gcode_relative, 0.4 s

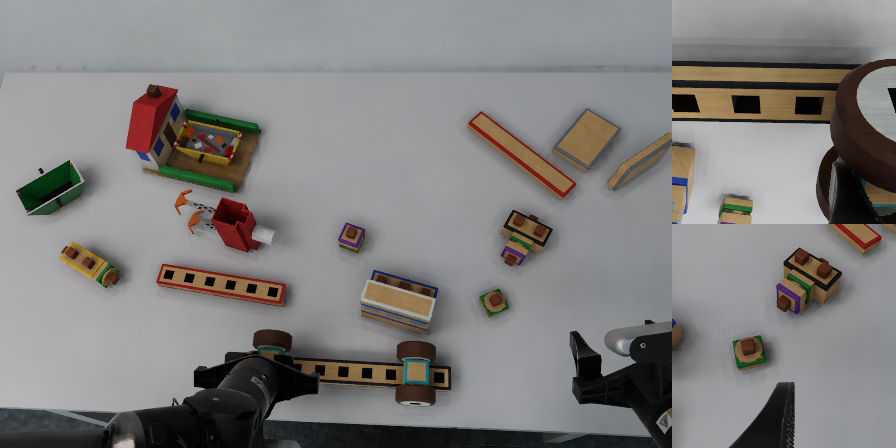R 168 -275 169, 76 11 -64, 15 -99 1, 77. L 158 128 76, 47 -2 -88, 5 100 0, 31. Camera 1 -6 849, 41 6 -91, 1 -100 -6

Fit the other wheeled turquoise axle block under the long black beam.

T1 G91 G1 X0.0 Y0.0 Z0.0 A0.0 B0.0 C0.0 S77.5
T2 G91 G1 X0.6 Y1.3 Z-5.1 A0.4 B0.1 C-0.5 S0.0
